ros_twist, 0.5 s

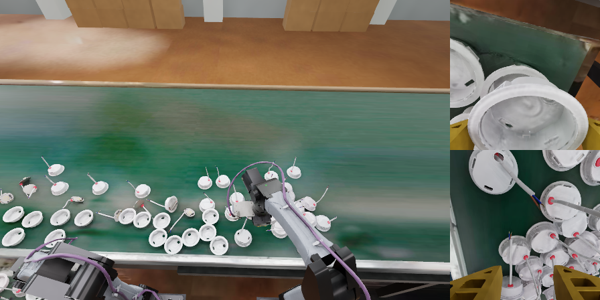R 276 -134 166, 18 -7 -98, 98 10 17, 35. L 47 491 45, -2 -3 -100, 25 -97 2, 72. Camera -72 -12 902, 68 2 -74, 3 -100 1

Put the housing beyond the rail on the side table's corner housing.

right_twist: {linear: {x: 0.003, y: -0.022, z: 0.017}, angular: {x: 0.13, y: -0.03, z: -0.15}}
right_gripper: {position: 0.036}
left_twist: {linear: {x: 0.001, y: -0.001, z: 0.000}, angular: {x: 0.00, y: 0.00, z: 0.01}}
left_gripper: {position: 0.060}
